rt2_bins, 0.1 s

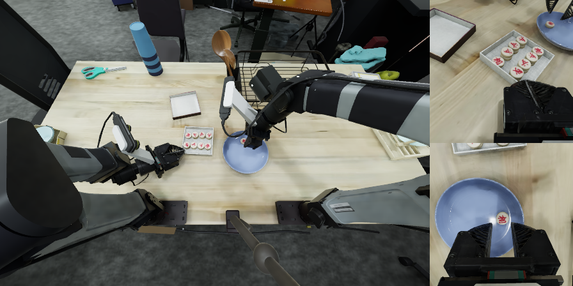R 254 -56 52, 4 25 -97, 99 -12 1, 34. L 206 181 31, 52 -77 -37, -79 -60 14, 0. Camera 21 65 525, 40 -1 -92, 0 -100 2

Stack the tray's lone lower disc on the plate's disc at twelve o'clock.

0 130 146 128 128 128 130 166 128 128 128 128 128 128 255
